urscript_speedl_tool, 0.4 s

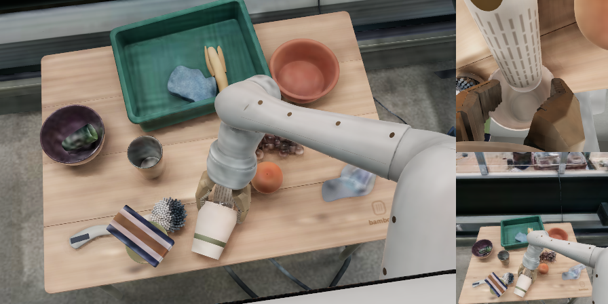R -5 1037 264, -24 85 -47, 95 10 -31, 92. Camera 1082, 0 93 36, 100 0 0

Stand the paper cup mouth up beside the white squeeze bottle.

speedl(in_tool([-0.018, 0.000, 0.011, 0.00, 0.00, 0.00]), a=5)
rq_move(113)
